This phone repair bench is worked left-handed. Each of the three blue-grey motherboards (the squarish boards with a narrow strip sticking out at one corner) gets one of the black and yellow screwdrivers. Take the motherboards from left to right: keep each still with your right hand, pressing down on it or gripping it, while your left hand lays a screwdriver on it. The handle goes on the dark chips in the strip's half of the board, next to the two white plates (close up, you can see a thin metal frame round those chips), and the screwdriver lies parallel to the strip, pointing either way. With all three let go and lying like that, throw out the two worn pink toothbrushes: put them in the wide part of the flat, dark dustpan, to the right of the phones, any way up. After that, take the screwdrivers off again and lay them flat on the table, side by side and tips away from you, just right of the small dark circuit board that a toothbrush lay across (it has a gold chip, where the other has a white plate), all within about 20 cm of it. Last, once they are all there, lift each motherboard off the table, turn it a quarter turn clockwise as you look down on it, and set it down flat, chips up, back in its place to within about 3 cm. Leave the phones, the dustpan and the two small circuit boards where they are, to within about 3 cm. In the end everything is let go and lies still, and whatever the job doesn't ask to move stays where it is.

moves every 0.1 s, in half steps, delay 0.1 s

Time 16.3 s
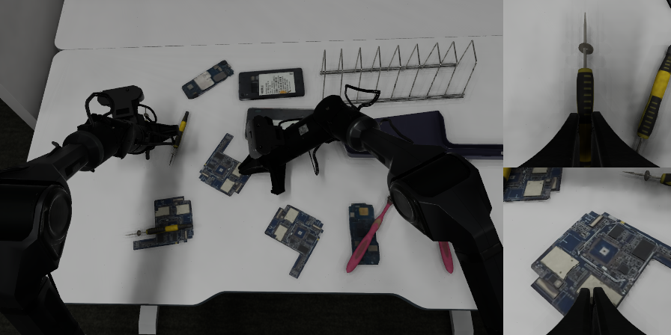C565 R475715347423562486487506599003 L431705364499588547600497506009

R512526495 L608490455498558492500
R512526493498502496500 L615498451496562492500
R510526493496502494500 L625498448496566492500
R510526493496502494500 L623516448496566492500
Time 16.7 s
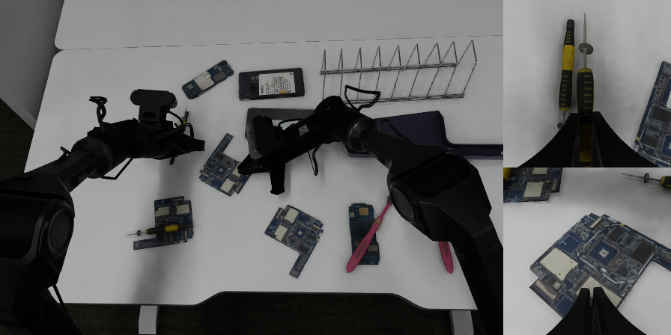C565 R475715347423562487487505599003 L452704357522588542595492468009

R512526493496502494500 L617534449496564492500
R512524493498502494500 L576550461496542494500
R510524493 L538558472496522496500
R509522491 L513546481496508498500
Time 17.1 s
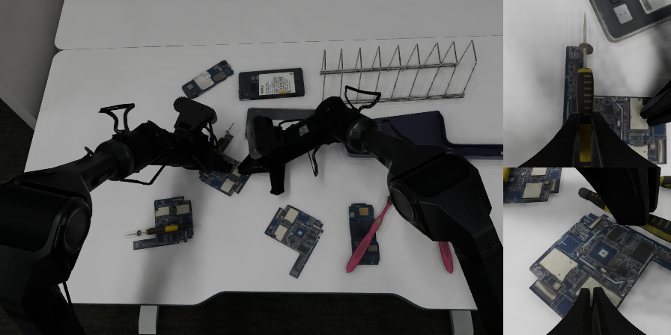C565 R475715347422562487488506599003 L464711352533588535585488448009

R508520492 L503532490
R508516494 L502518492
R506516494 L502510492
R506516494 L501508490
